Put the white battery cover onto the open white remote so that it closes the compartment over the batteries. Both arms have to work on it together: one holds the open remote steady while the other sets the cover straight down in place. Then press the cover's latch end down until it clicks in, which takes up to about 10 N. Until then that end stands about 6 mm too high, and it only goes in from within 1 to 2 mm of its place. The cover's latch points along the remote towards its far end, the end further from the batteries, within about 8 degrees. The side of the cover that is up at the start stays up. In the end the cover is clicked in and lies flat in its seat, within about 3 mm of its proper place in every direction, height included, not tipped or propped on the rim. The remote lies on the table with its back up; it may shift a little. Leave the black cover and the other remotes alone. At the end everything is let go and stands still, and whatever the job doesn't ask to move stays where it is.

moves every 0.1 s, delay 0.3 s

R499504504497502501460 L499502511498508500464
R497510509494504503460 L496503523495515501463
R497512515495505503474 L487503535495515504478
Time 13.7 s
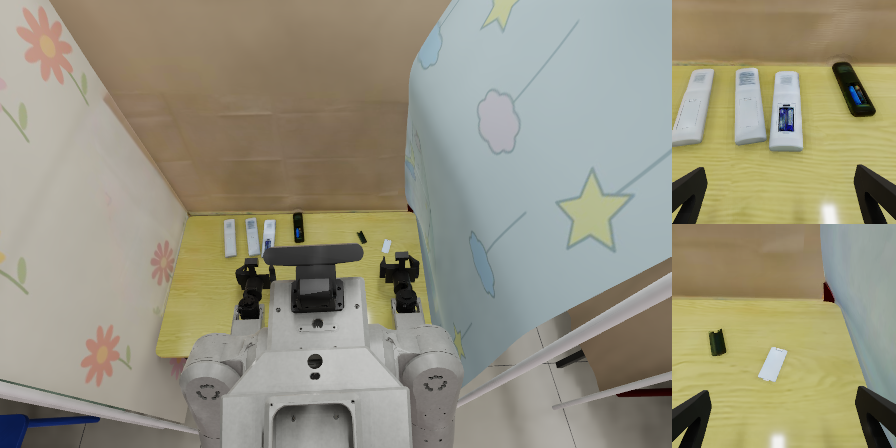C558 R549805412498536593600499502089e548794253 L423806408496539592600502503089e435794249

R493512517496504503494e493509522 L484499542497513504500
R494512514495503503500e499507518 L491499536498511502500
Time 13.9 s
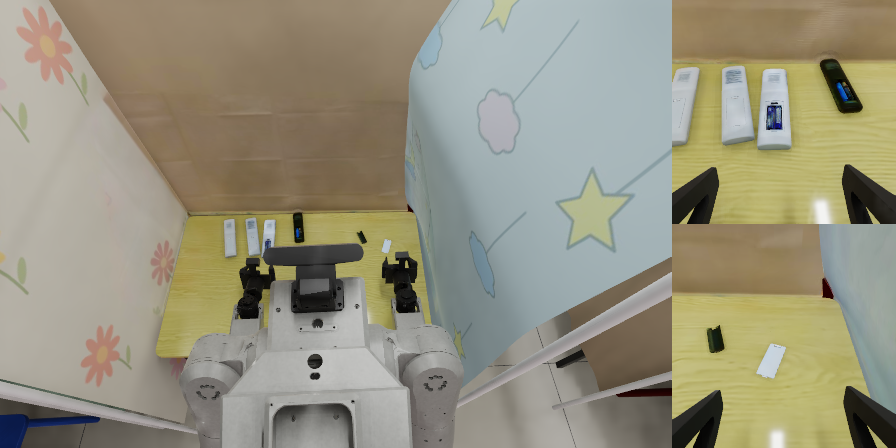C558 R550806413500539592600499501065e548794254 L426808409505541591600500494065e431794252

R494512514495502503500 L492502535497511502500
R497512516496503502500 L493505536496513502500
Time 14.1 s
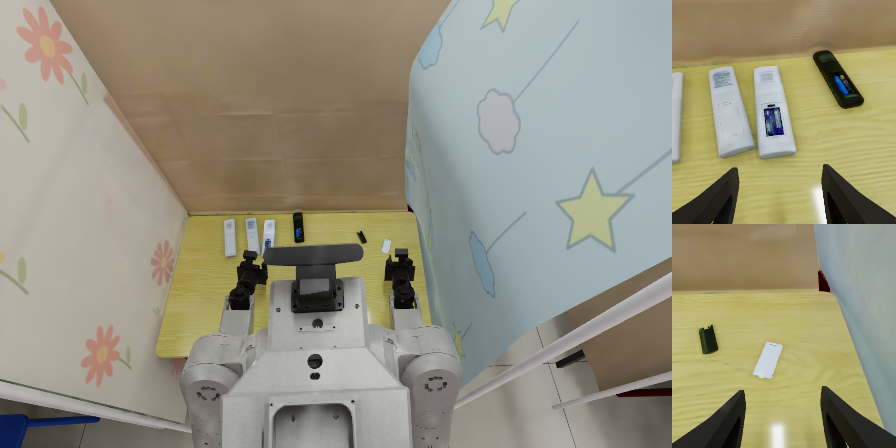C558 R550808415503542591600501497047e545795257 L423809416514545589599502484051e421796259

R496511515496503502500 L492505533496511502500
R495512514496503502500e497506519 L488501536498510503500
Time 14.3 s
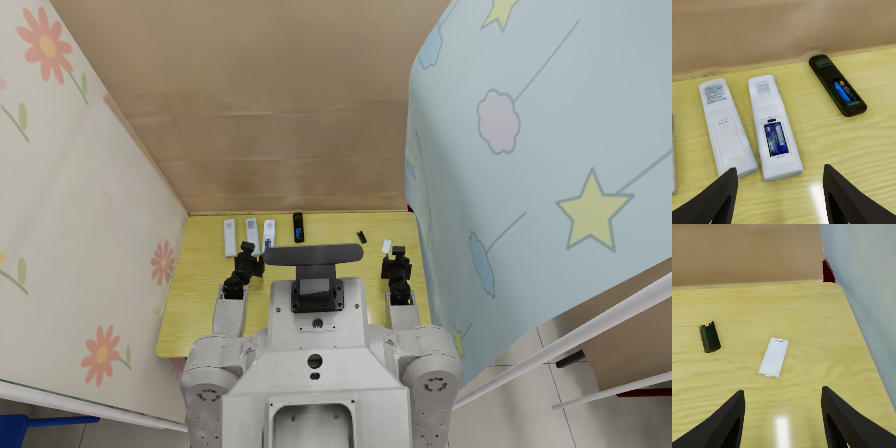C558 R548811418504545589600502495047e544797261 L421809423521546586597502476052e413797268

R494513515495503503500e499506520 L492503538497512502500
R493512514495502503500 L493505535497511502500
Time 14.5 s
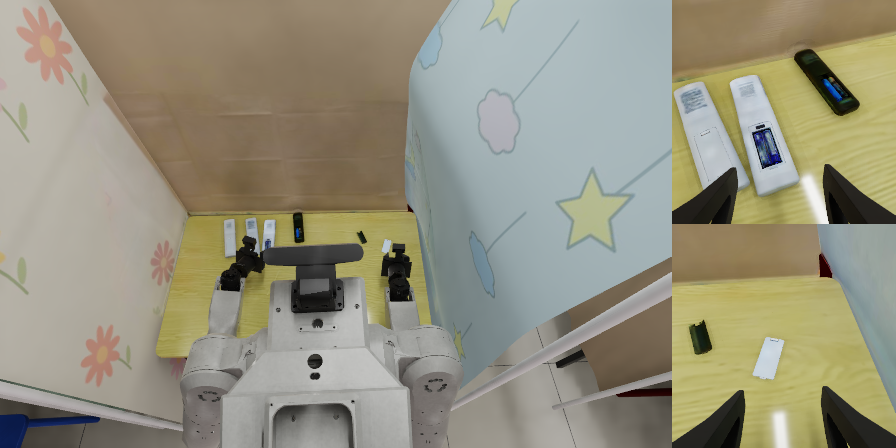C558 R549813420506548588600502493047e544798264 L422812428530549582594500466052e406797275

R496510515496503502500 L490502537498510503500
R495512516496504502500 L493503538498512502500
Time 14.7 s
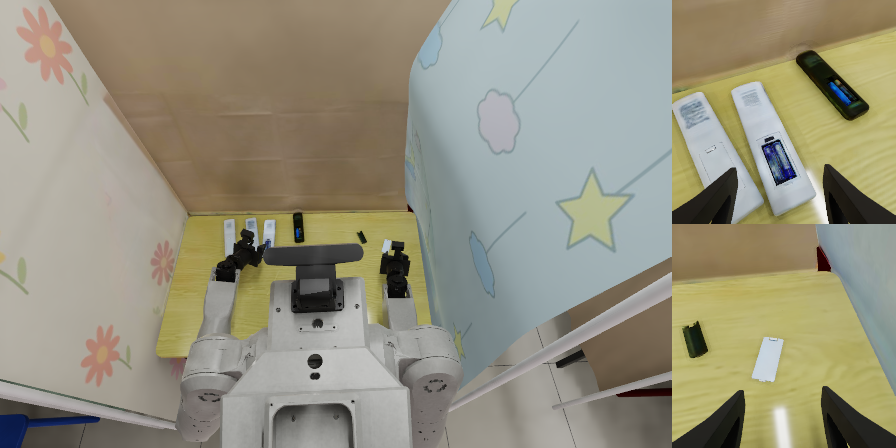C558 R548816422507550586599503490047e542799267 L421813434536552578591500458052e400796283

R494513514496503503500e500504519 L493504535498510502500
R494512515496503503500e505504520 L491503535498509502500
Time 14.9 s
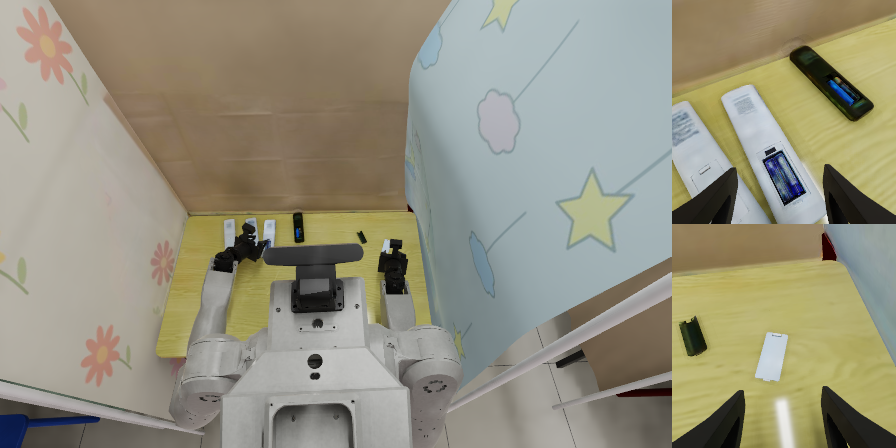C558 R547818425508553584599503488047e542800271 L420815440542554573587499451052e395795292

R496507510497501501500 L494500524499506501500
R499507511496502501500 L494503526498507502500
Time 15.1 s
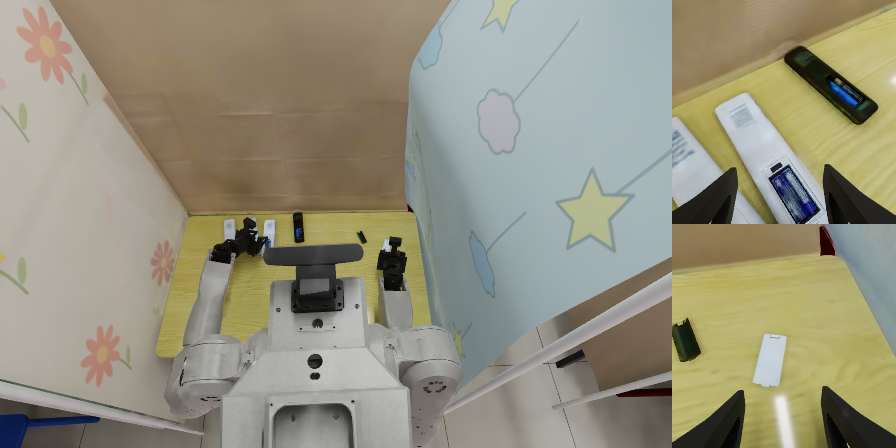C558 R547821427510556582599505484047e540801274 L420817446548556567582498443052e390792300

R497505508497501501500 L496501519499506501500
R496506509498501502500e507502511 L494505521499505502500
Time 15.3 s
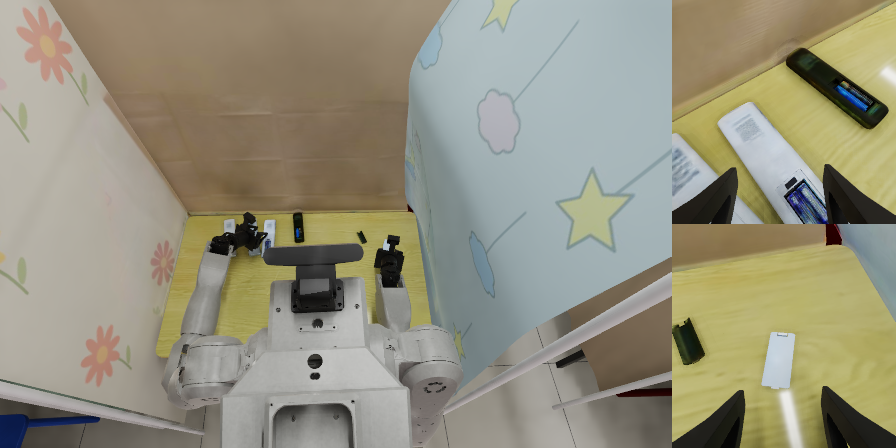C558 R546823429511558581598506483047e541801277 L420819451552557563578497438052e388790308

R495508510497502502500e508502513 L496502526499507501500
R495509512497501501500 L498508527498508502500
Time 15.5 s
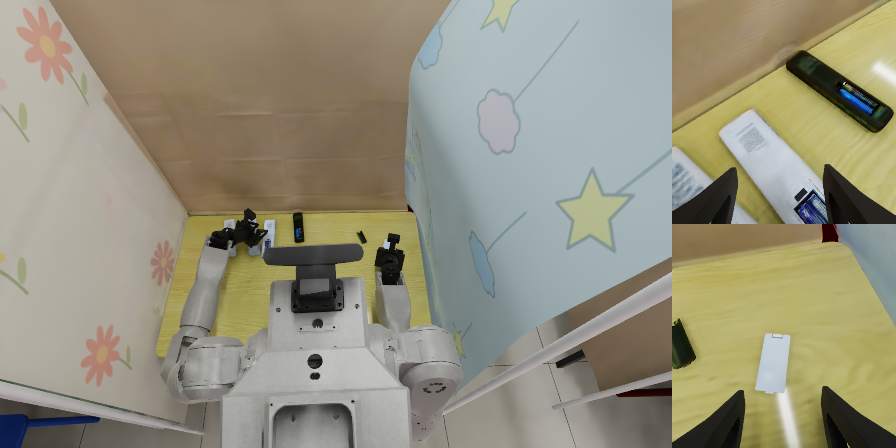C558 R546824431512560579598505482047e541802279 L420820454556558559575496434052e387789313

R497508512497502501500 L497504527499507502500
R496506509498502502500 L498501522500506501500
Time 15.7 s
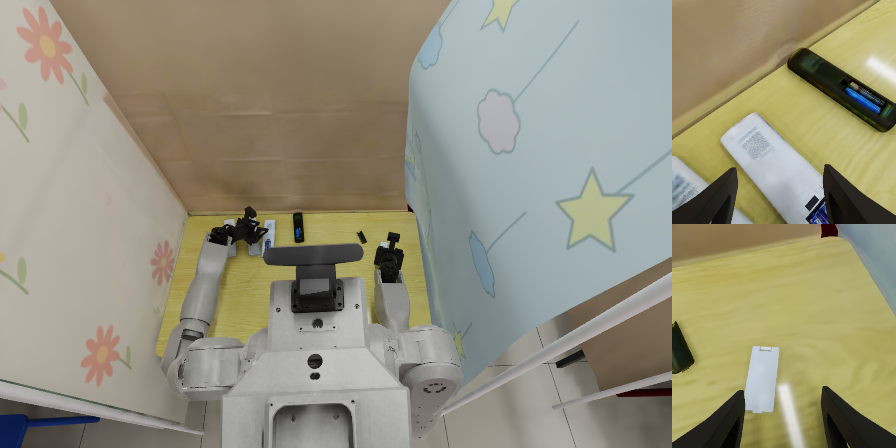C558 R545825432512561578598506480047e541802281 L420822457558559555571495430052e386787318

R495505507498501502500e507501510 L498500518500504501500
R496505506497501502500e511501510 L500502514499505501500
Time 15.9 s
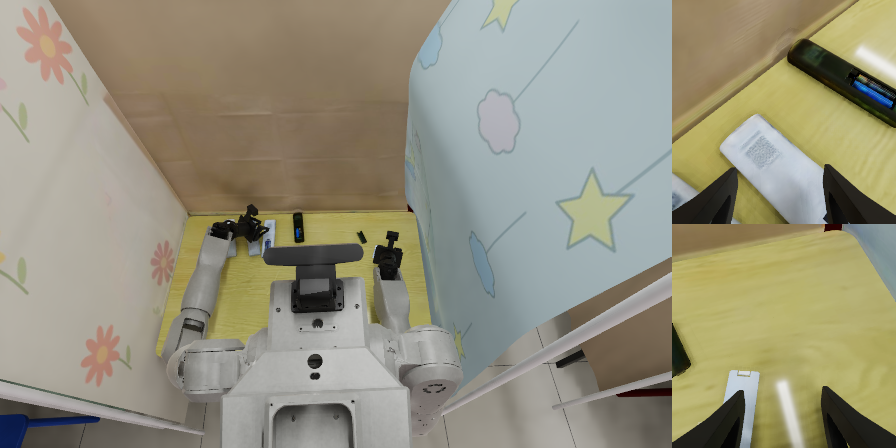C558 R546827434513563577598505479047e542802284 L420825461561561550567494426052e386785325

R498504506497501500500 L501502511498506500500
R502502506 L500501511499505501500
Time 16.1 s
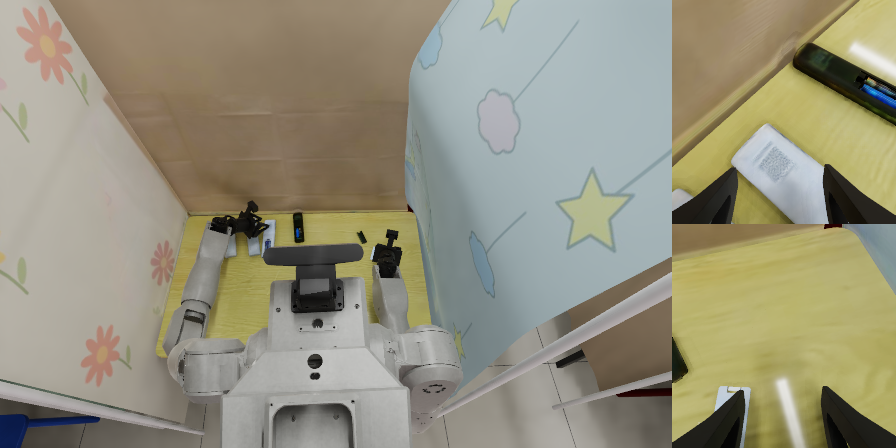C558 R545828435514564575597506476047e541802286 L420825465563562547564494423052e386783331

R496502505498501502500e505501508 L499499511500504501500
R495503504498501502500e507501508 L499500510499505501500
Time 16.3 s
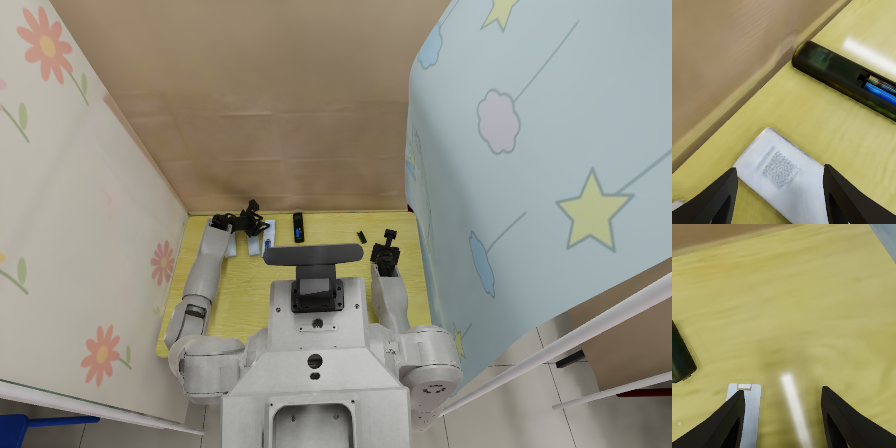C558 R544830436514566574597507476047e543803287 L421827466565563543560492420052e387782334

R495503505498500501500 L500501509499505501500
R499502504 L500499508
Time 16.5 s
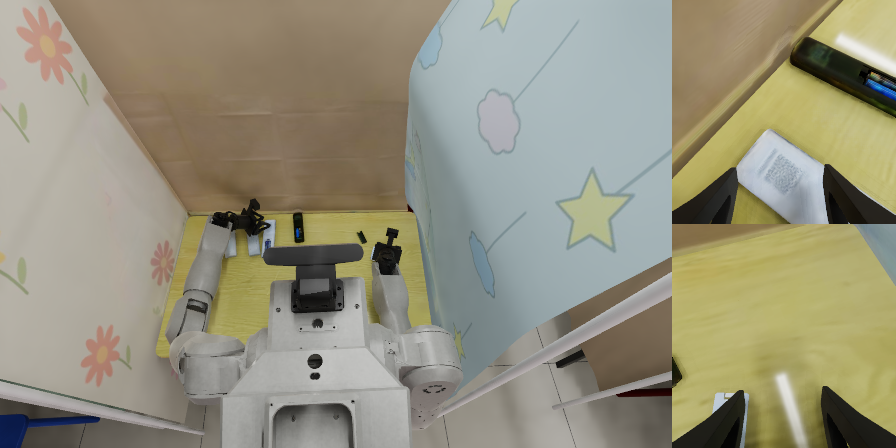C558 R546830437516567573596506474047e543803289 L421828468567563540557492418052e388780338

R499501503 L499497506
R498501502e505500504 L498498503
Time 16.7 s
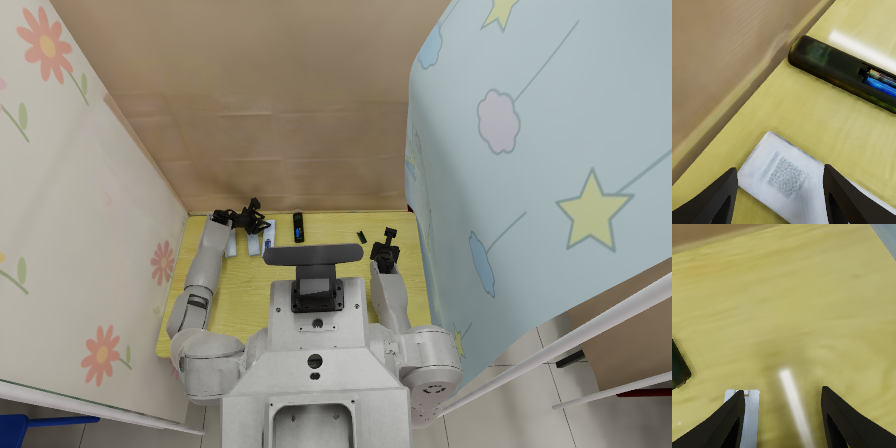C558 R544830437515568572596507473047e544803290 L421829468568564536553491416052e388779341

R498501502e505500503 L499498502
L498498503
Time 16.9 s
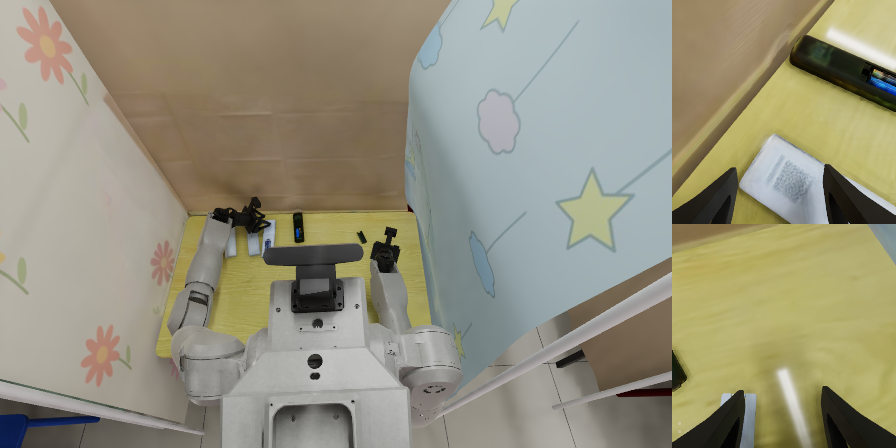C558 R544831437515568572596507473047e544803291 L421829470568564535552491415052e389778343

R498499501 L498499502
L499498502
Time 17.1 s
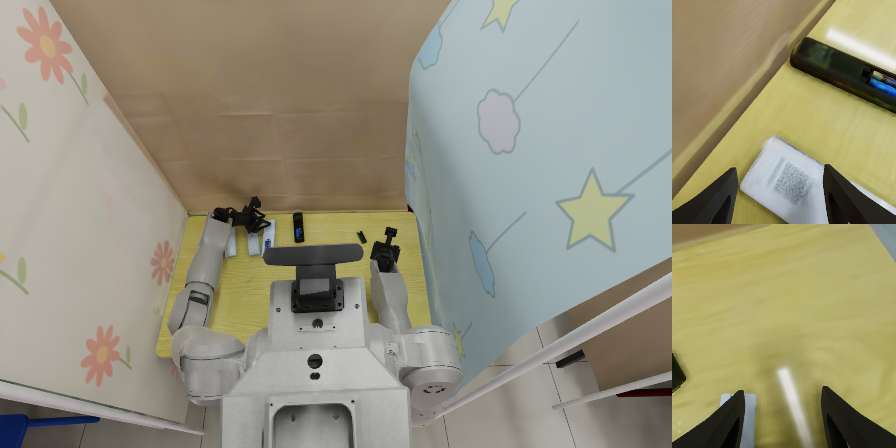C558 R544831437515569571596507473047e544803291 L421829470568564535552491415052e389778343

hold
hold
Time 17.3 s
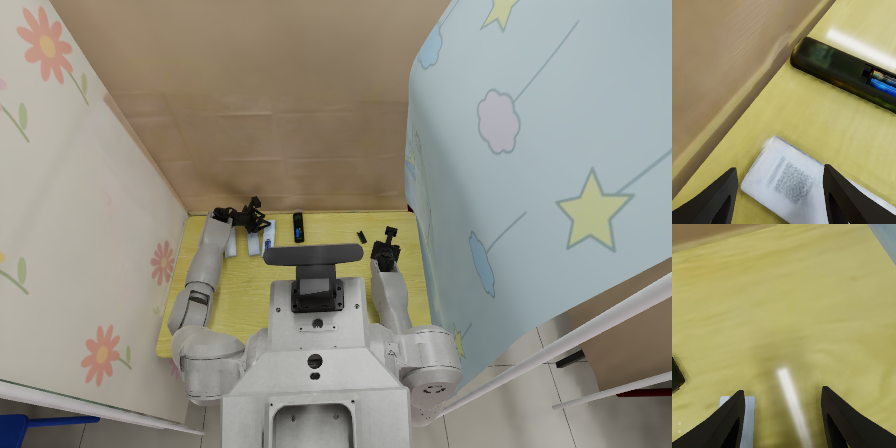C558 R545831438515568571596507473047e545803291 L421829470568564535552491415052e389778343

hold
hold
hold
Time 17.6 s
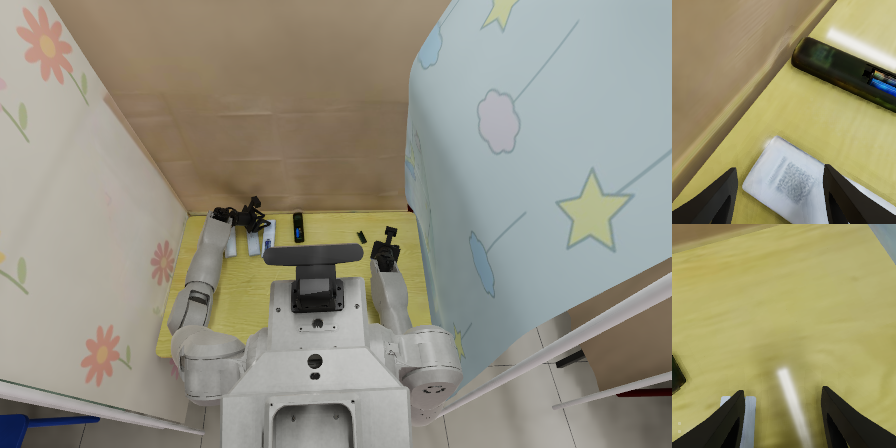C558 R544831438515568571596507473047e545803291 L421828470568564535552491415052e389778343

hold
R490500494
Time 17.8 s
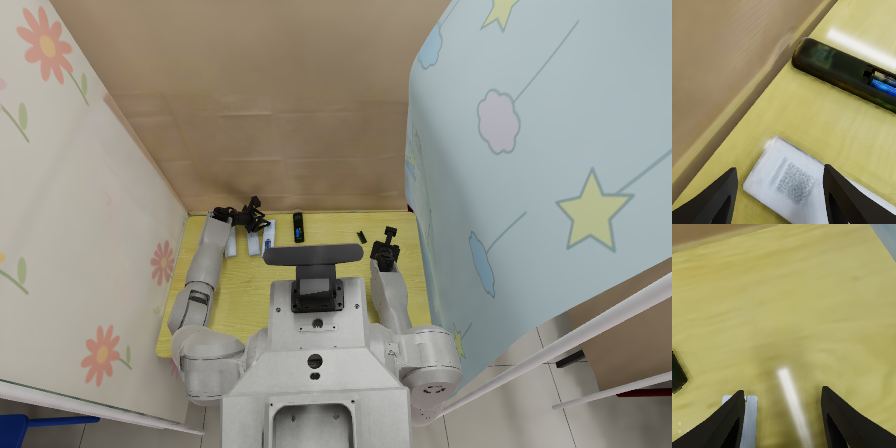C558 R544831438515569571596507473047e545803291 L421828470568564535552491415052e389778343

R483500488
R481501486
R488503489e508499492
R493503492e513500494
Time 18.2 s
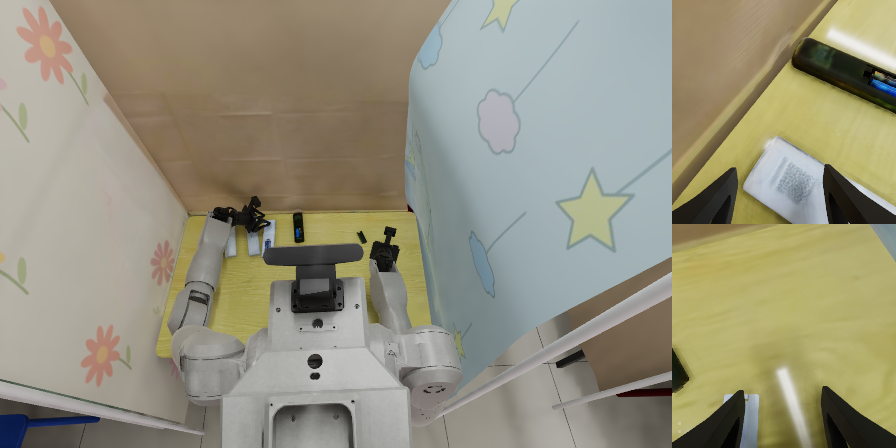C558 R543830437516568571596506473047e544803291 L421828470568564535552491415052e389778343

R495501493500498499500
R499499493
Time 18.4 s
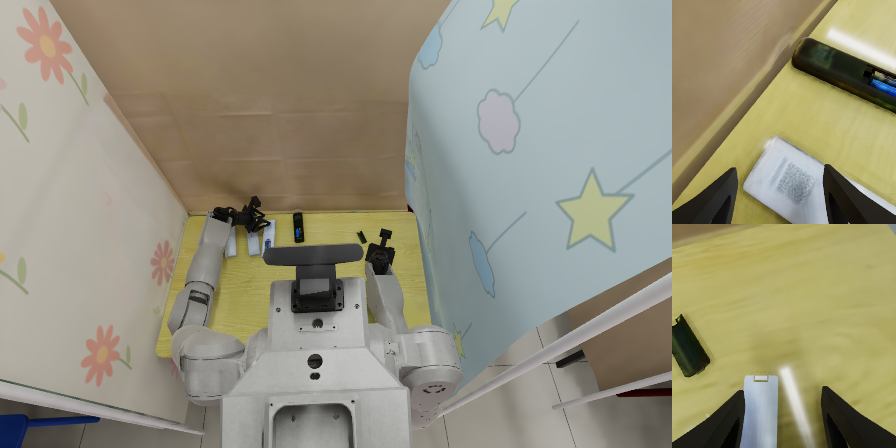C558 R538831434515569571596507473047e544803288 L421828470568564535552491415052e389778343

R496501493
R494502493
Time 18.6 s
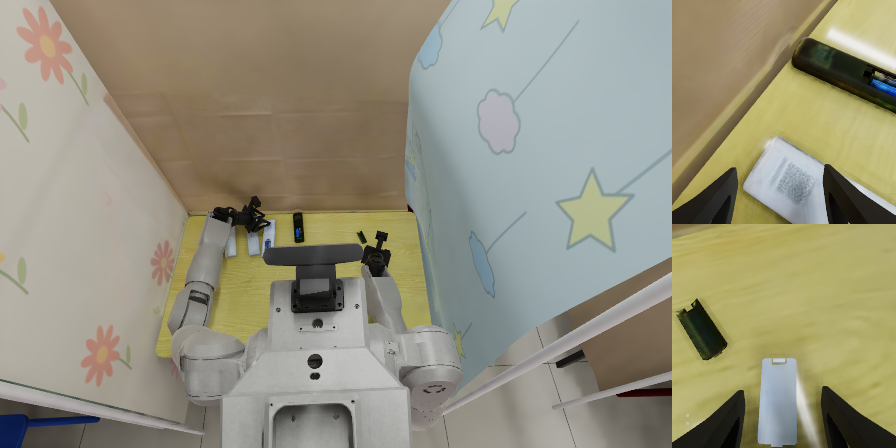C558 R535831433513569571596508474047e545803288 L421828470568564535552491415052e389778343

R495501494
R495501494
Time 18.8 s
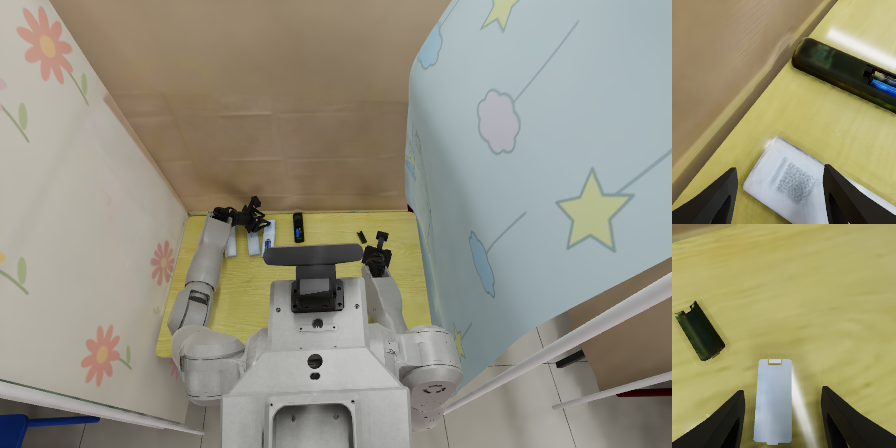C558 R535831432514569571596507474047e546803287 L421828470568564535552491415052e389778343

R494501494e504499496
R496501495e505500497
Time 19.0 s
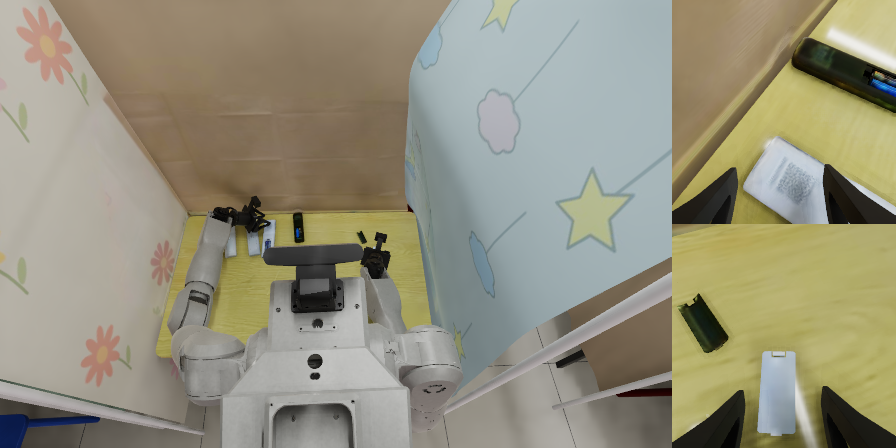C558 R534831431514569571596507474047e546803286 L421828470568564535552491415052e389778343

R499501498
R504501499
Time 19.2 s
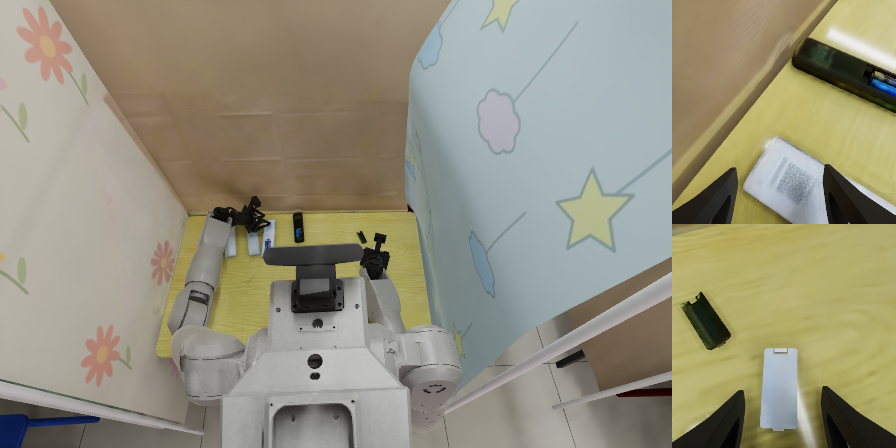C558 R533831430515569571596507474047e546802285 L421828470568564535552491415052e389778343

R504501499
R503501499
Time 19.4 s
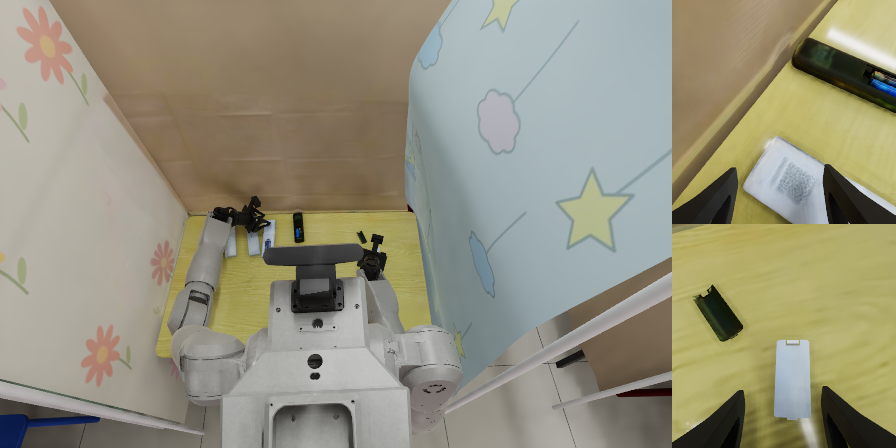C558 R531831430514569571596507475047e546802285 L421828470568564535552491415052e389778343

R502501499
R502501499
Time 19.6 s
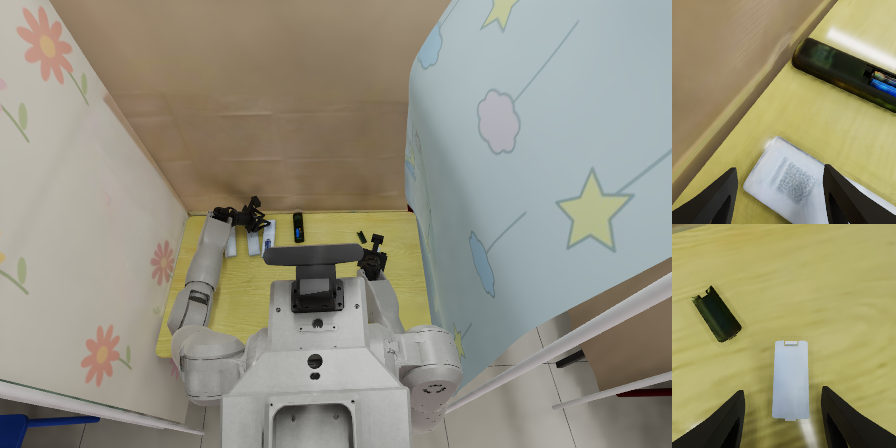C558 R531831430514569571596507475047e546802285 L421828470568564535552491415052e389778343

hold
hold
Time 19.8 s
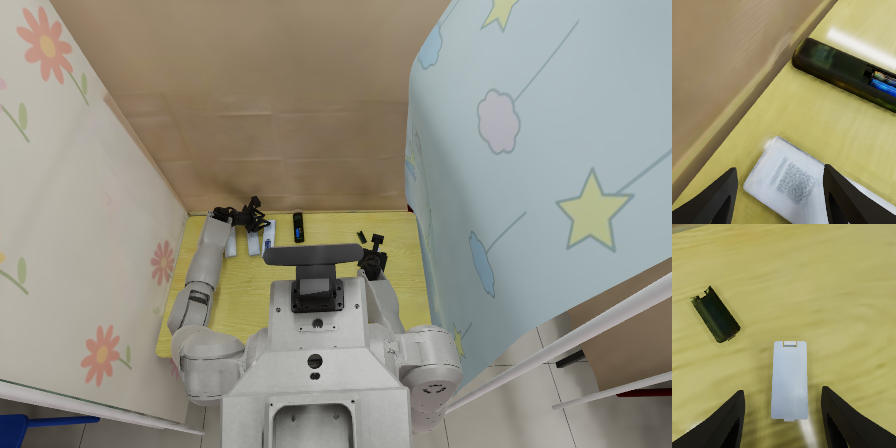C558 R532831430514569571596507474047e546802285 L421828470568564535552491415052e389778343

hold
hold
hold
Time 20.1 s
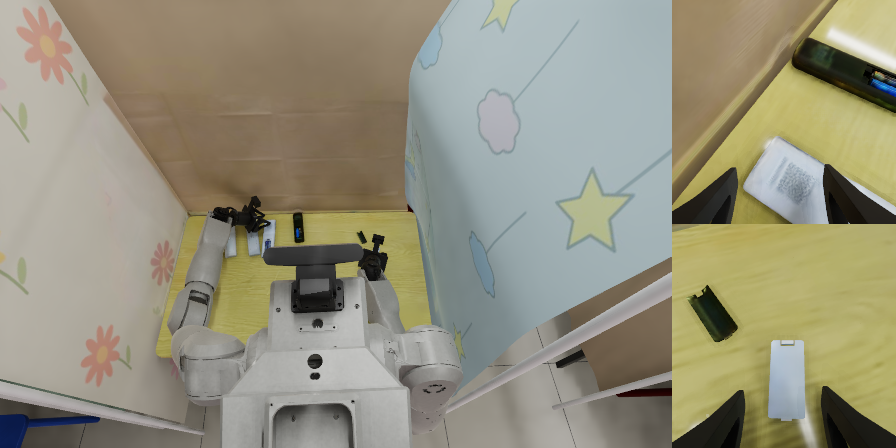C558 R532831430514569571596507474047e546802285 L421828470568564535552491415052e389778343

R502504505 L501506501
R503508510 L503511503
R503507508 L503509502
R502504509 L504508500
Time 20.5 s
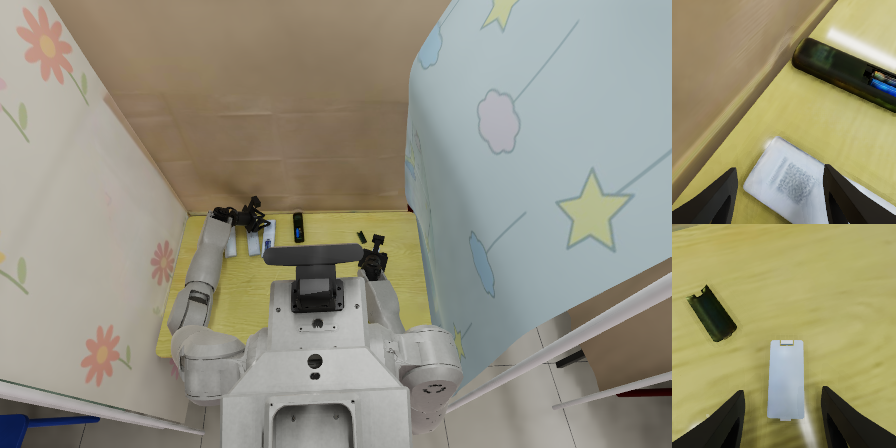C558 R532831430514569571596507474047e546802285 L421828470568564536552491415052e389778343

R501505508 L502508500
R502506508 L500509500
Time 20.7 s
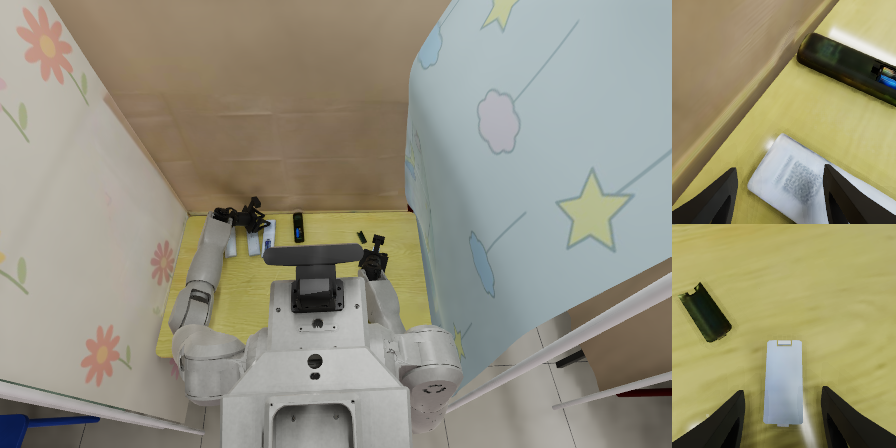C558 R533833431515569571596506474047e547802286 L421831471568564536553491416052e390778344

R501504506 L501507499
R500504504 L501505499
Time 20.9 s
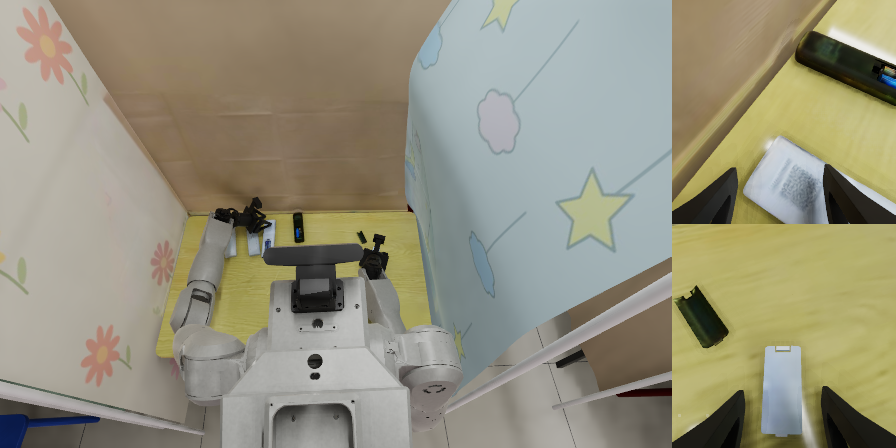C558 R533834432515569571596506474047e547803287 L422832471568564536553491415052e390778344

R500505503 L500505499
R500507503 L499507498
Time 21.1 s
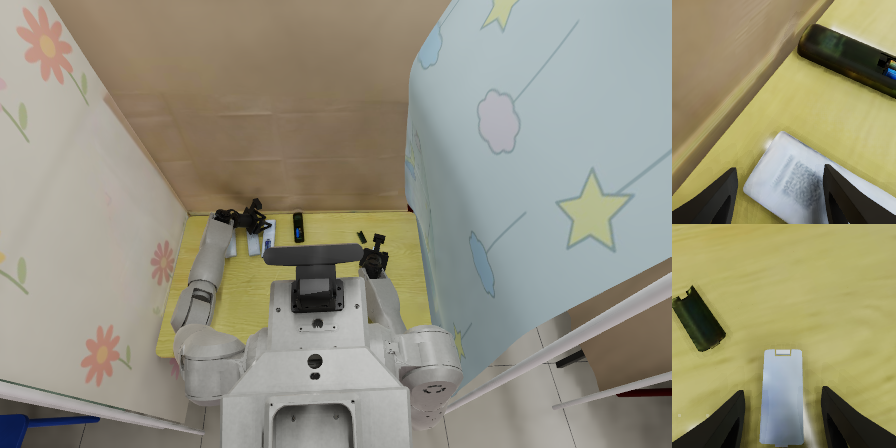C558 R534836433515569571596506474047e547803288 L421834471568564536553491415052e391778345

R500507503 L499508498
R499505503 L500507498
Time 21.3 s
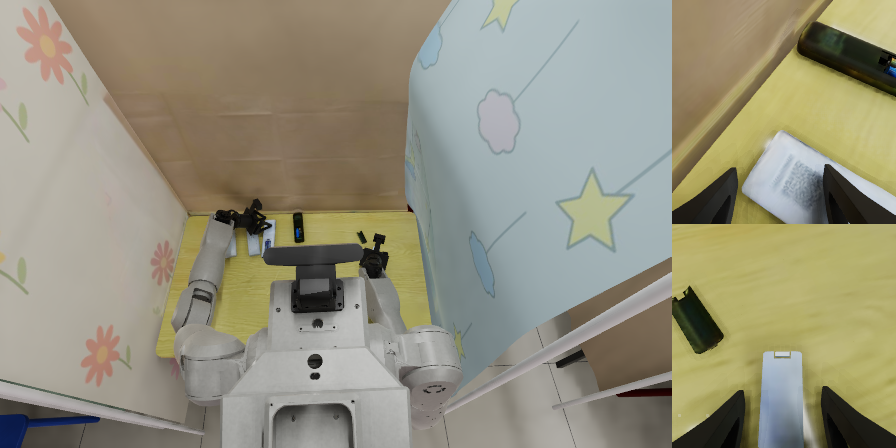C558 R534836433515569571596507474047e547803288 L421834471568564536553491415052e391778345

R499502502 L500506498
R499502501 L499505498
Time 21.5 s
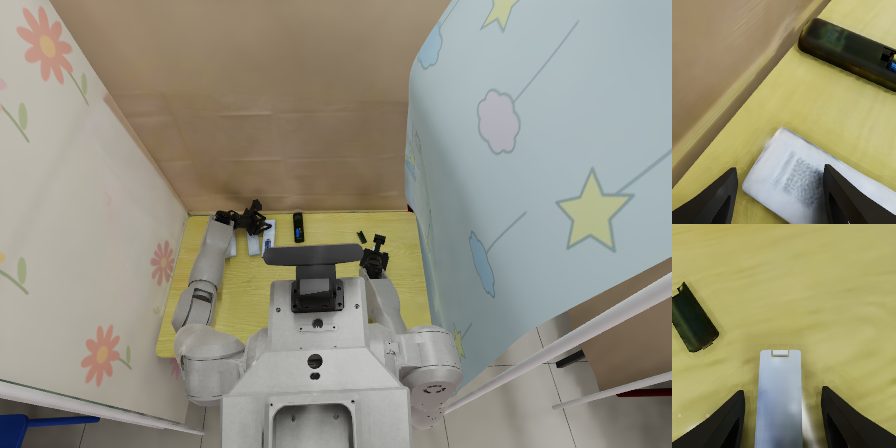C558 R534838433515569571596507474047e548803288 L421835471568564536552492415052e391778345

R499502501 L500505498
R499502501 L500504499
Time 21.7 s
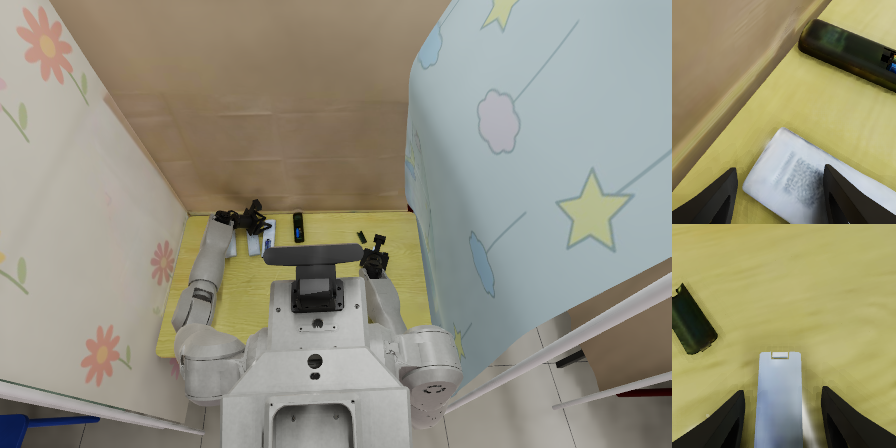C558 R534838434515568571596507473047e548803289 L421835471568563536552492415052e391778345

R499502501 L500504499
R499502501 L499504498
R499502501 L500504499
L500504499
L499503499
L500503499
R499503499 L500503499
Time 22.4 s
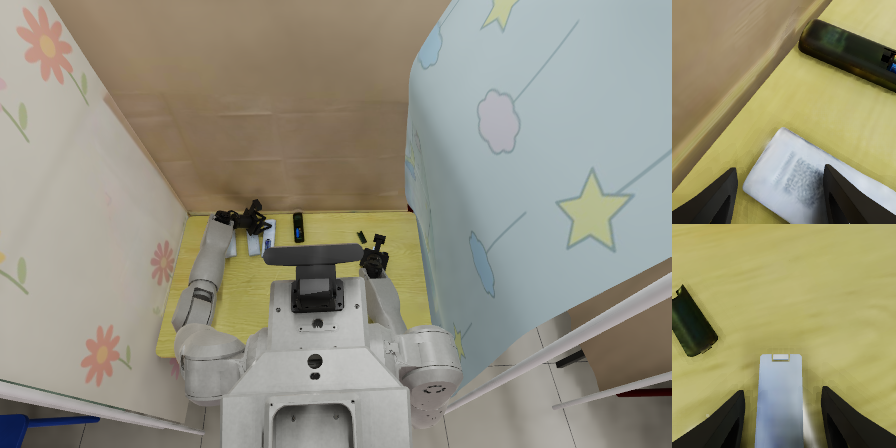C558 R534838434515568572596507474047e548803289 L421835471569563536552492415052e392778345

R499505499 L500503499
R500504499 L500503499
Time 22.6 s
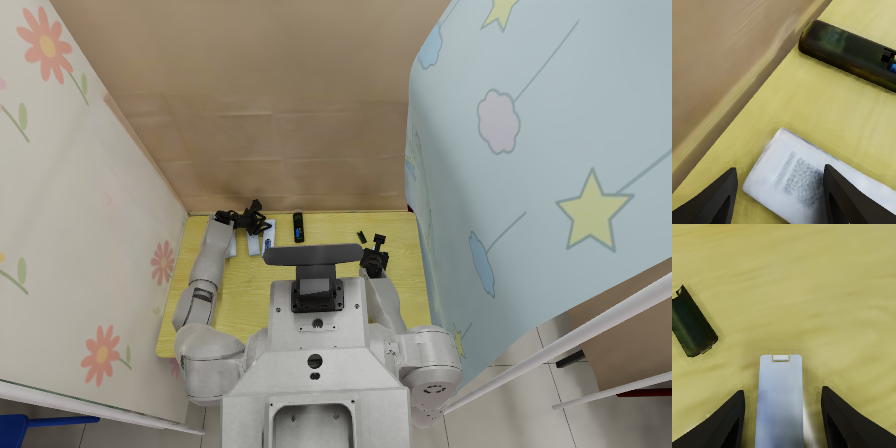C558 R534838434515568572596507474047e548803289 L421835471569563536552492415052e392778345

R499504498 L500503499
R499504498 L499503499
R500503499 L500503499
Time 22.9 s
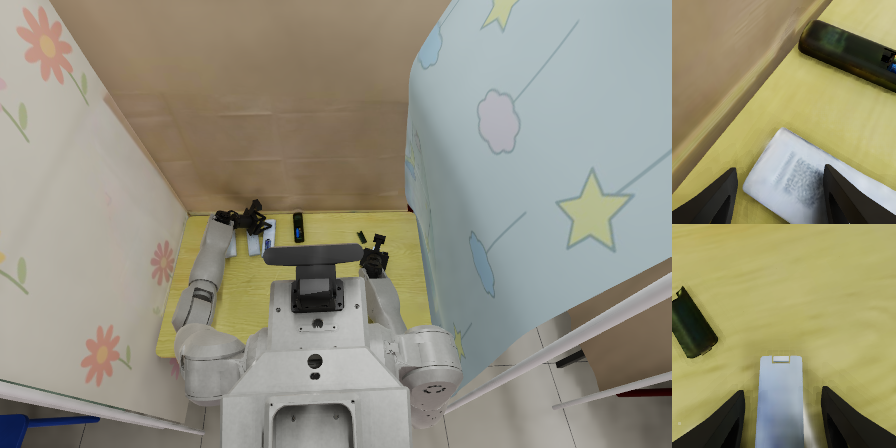C558 R534838435515568572596507474047e548803289 L421835471569563536552492415052e392778345

R500503499 L500503499
R499503499 L500503499
R499503499 L499503499
R499503499 L500503499
R499503499499500501495 L500503499499500500495
R500503499499500501495 L499503498499500500495
R498503499499500501495 L499503499499500500495
R497503499499500501495 L499503499499500500495
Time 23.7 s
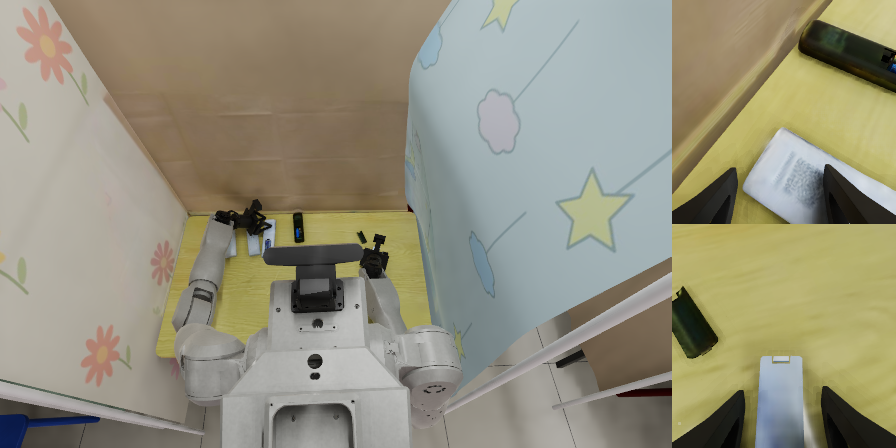C558 R534838435515568572596507474046e548803289 L421835471569563536552492415051e392778345

R497503499499499501495 L499503498499500500495
R499503499499500500495 L499503498500500501495
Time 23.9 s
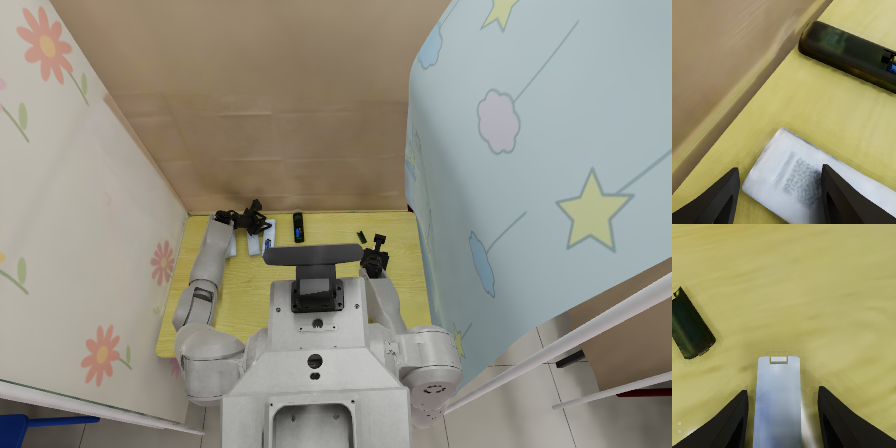C558 R534838435515568572596506473043e548803289 L421835471569563536552492415049e392778345

R500503498499500500495 L500503498500500501495
R500503498499500500495 L500503497499500501495
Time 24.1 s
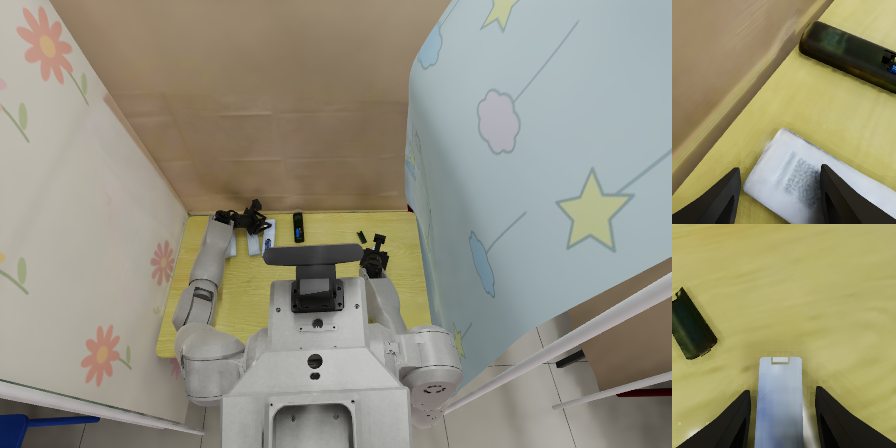C558 R534838435515568572596507474039e548803289 L421835471569563536552491415048e392778346

R501503498499500500495 L499504497499500500495
R500502498499500500495 L500504497499501500495
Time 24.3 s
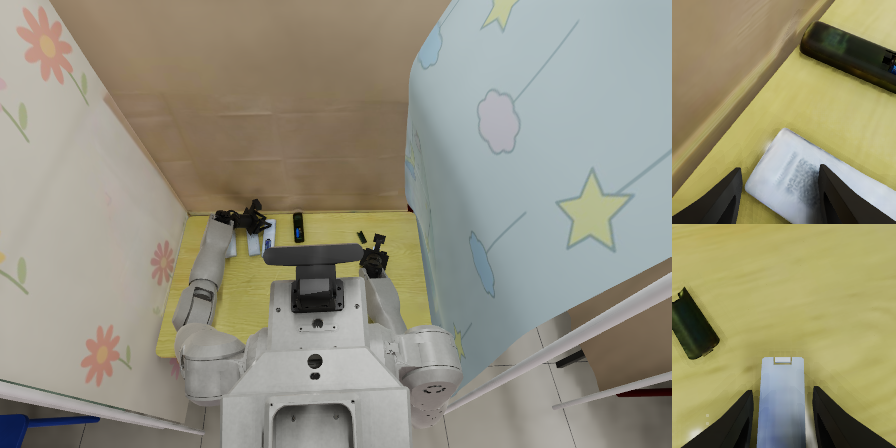C558 R534838435514568572596507474035e548803289 L421835472569563536552492415045e392778346

R501503498499500499495 L500503497499501500495
R502502498499501499495 L500503497499501500508
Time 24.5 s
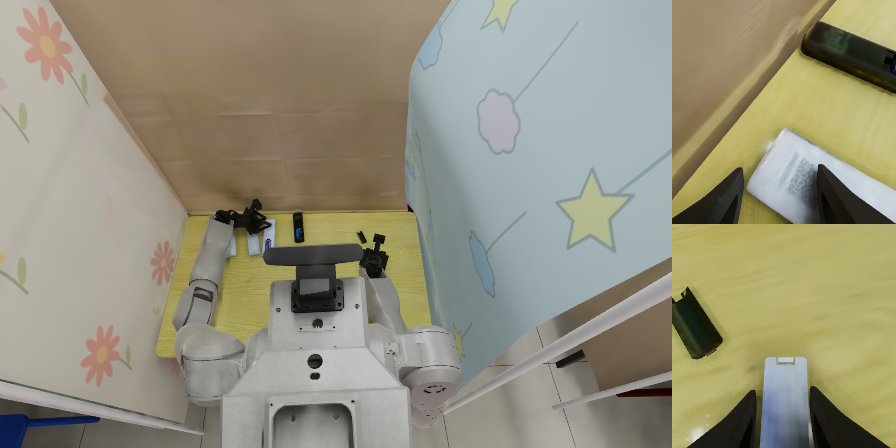C558 R533838435514568572596508474032e548803289 L421835472568563536552492415044e392778345

R502502498499501499495 L500503497
R502502498499500499495 L500503497
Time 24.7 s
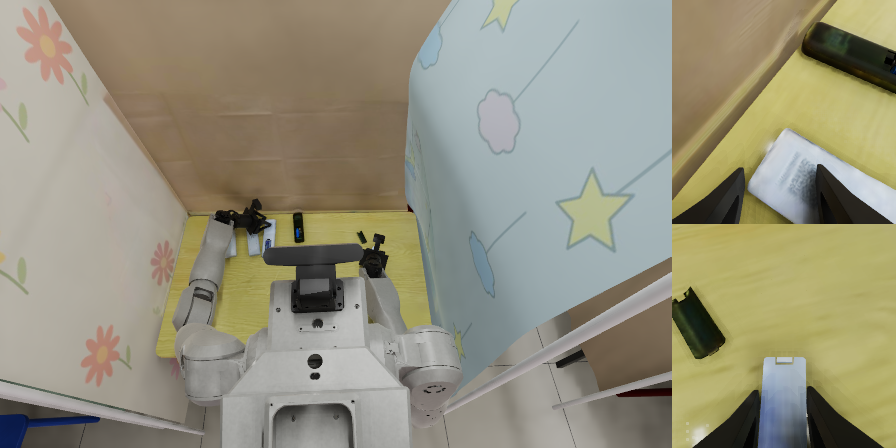C558 R533838435513568572596509475029e548803289 L421835472569563537552492415043e392778346

R503502498499500499495 L500503497
R502495498499498499508 L500503497
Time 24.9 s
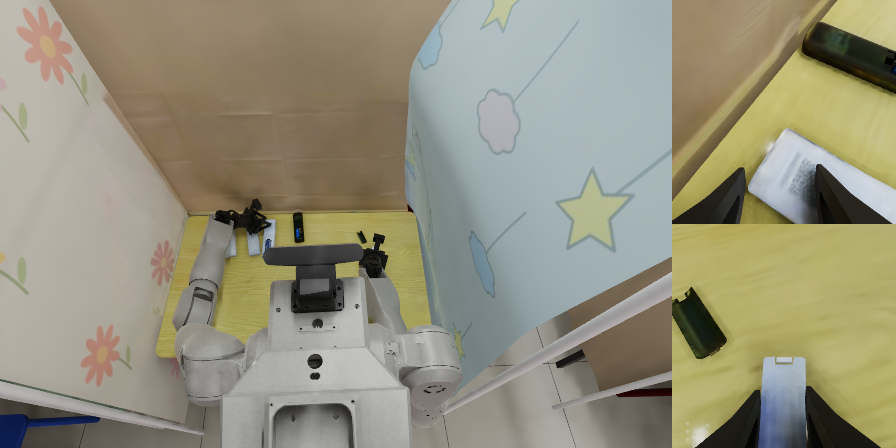C558 R533838435513568572596509475027e548803289 L421835472569563537552492415042e392778346

R501487498499496499500 L500503497
R499482499500495499500 L500503497
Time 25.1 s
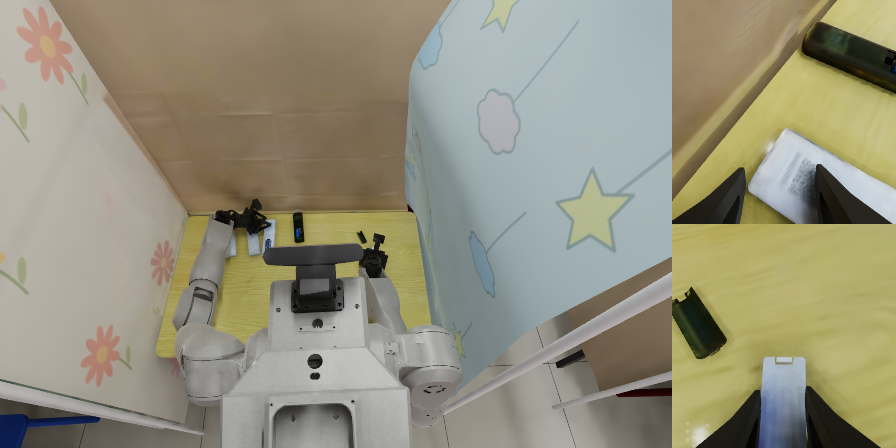C558 R533838435513568572596509475027e548803289 L421835472569563537552492415042e392778346

R498480503502495500500 L500503497
R497479505503496501500 L500503497
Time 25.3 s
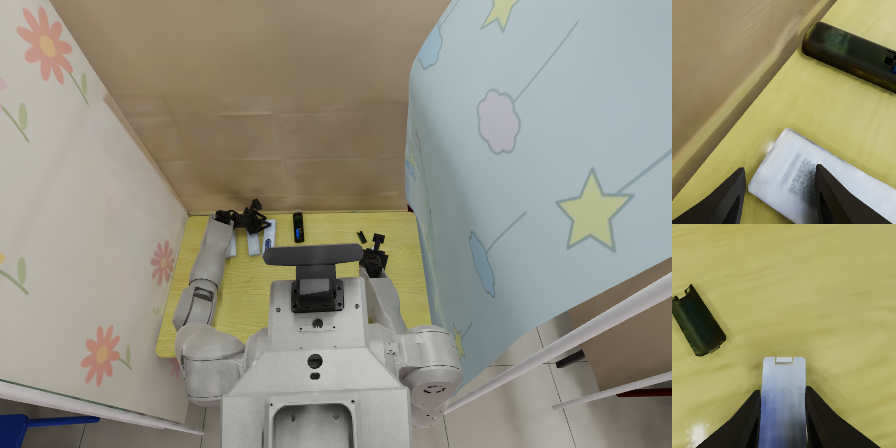C558 R533838434512569571597507476027e548803289 L421835472569563537552492415042e392778346

R495481506503496501500e518499505 L500503497
R494483505503496501500e520499505 L500503497
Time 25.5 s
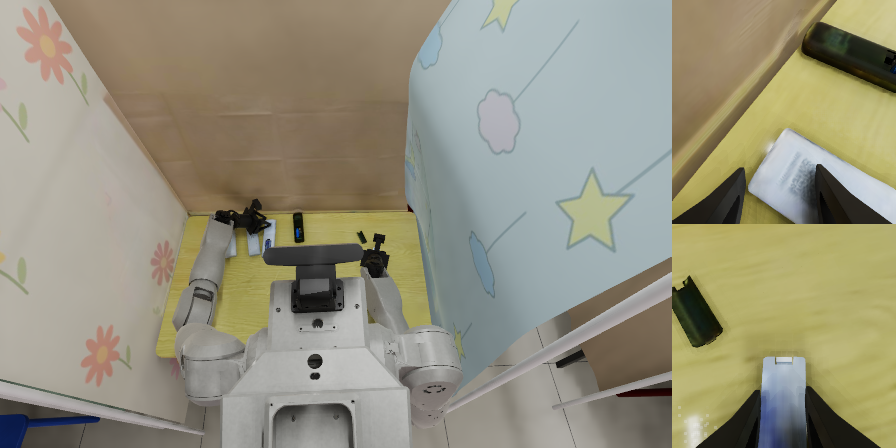C558 R534837433512571570598505479027e550803289 L421835472569563537552492415042e392778346

R498482506503497500500 L500503497
R502481507503498500500 L500503497
